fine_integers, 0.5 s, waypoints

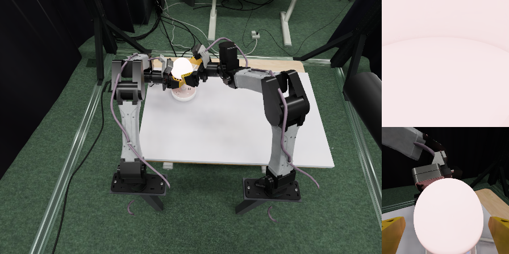R 440 84 165, 27 92 -28, 95 -29 -7, 94. L 447 107 97, 3 -100 -6, -100 -3 1, 22. Camera -190 47 824, 48 2 -88, 4 -100 0
43990,8449,16468,-16746,-11677,-11919,9400,44653,10697,9713,12854,-12264,11924,2222

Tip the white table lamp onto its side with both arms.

44620,10328,17557,-15846,-12110,-12417,9400,44647,10713,9705,12879,-12274,11911,58
